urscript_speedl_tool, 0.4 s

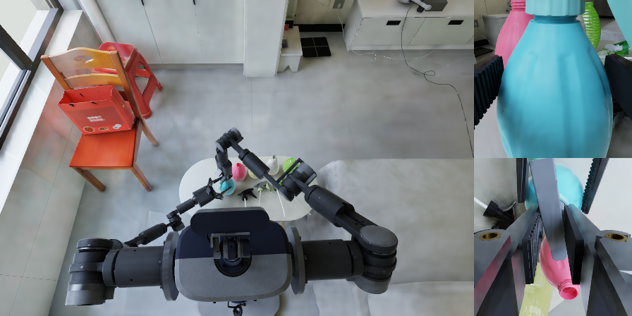R -77 1318 569, 1 100 1, -68 0 73, 16. L -74 1403 572, 83 9 55, 55 0 -83, 70. Camera 1497, -1 89 46, 100 1 0

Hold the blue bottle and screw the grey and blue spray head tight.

speedl(in_tool([-0.002, 0.000, 0.010, 0.00, 0.00, 1.24]), a=5) # right
rq_move(255) # right
speedl(in_tool([0.003, 0.002, 0.001, -0.01, 0.01, -0.01]), a=5) # left
rq_move(94) # left
